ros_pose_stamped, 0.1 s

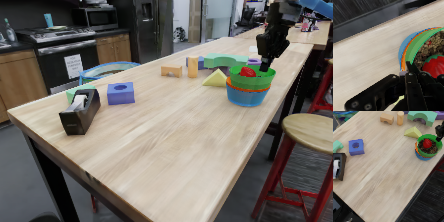R 391 -163 89, 2 23 -97, 18 96 23, 2. Camera 158 425 263, 65 -58 -48, -67 -74 -1
pose: {position: {x: 0.3906, y: -0.1629, z: 0.0892}, orientation: {x: -0.090, y: -0.989, z: -0.115, w: 0.002}}
gripper: {position: 0.0021}

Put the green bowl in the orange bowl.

pose: {position: {x: 0.3989, y: -0.1654, z: 0.0733}, orientation: {x: -0.088, y: -0.989, z: -0.122, w: -0.012}}
gripper: {position: 0.0000}
